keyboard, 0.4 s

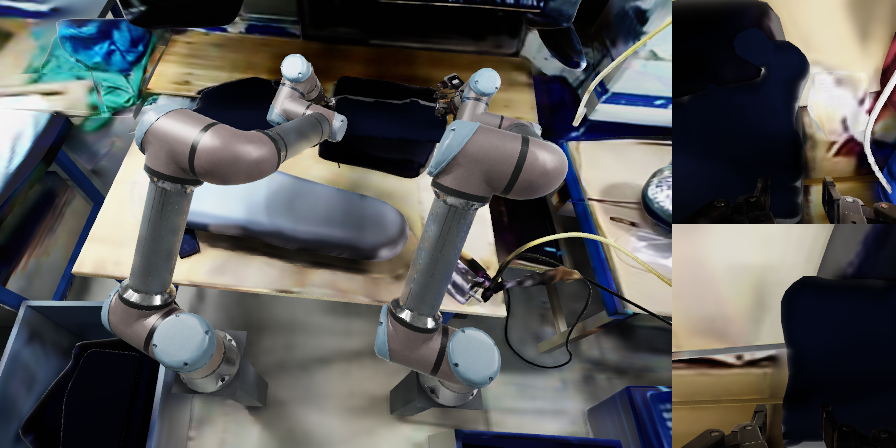R 407 948 999, -2 87 50, -99 -8 9, 46. L -30 940 1023, 22 86 46, -94 7 32, 46. Camera 1041, 2 86 51, 100 -2 0

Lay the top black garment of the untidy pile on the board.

R> r17 x1 L> r16
